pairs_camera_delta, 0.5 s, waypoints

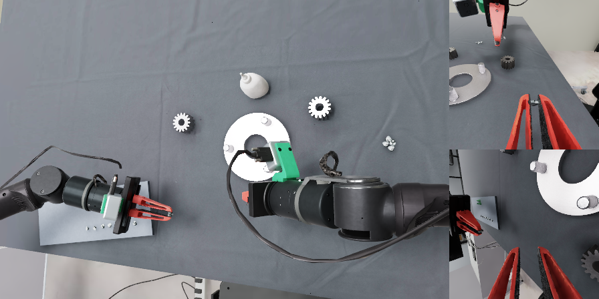R 48 81 624, -49 2 87, 87 -2 49, 18. L -112 120 687, 97 21 -13, -22 97 -6, 8. Camera 703, -36 -8 -93

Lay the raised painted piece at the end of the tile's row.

R: position x=+147 y=-63 z=-30 rotation rx=+2.5 ry=+33.4 rz=-9.4 grip=+1 | L: position x=-132 y=+26 z=+71 rotation rx=+2.2 ry=-34.7 rz=+9.6 grip=-8
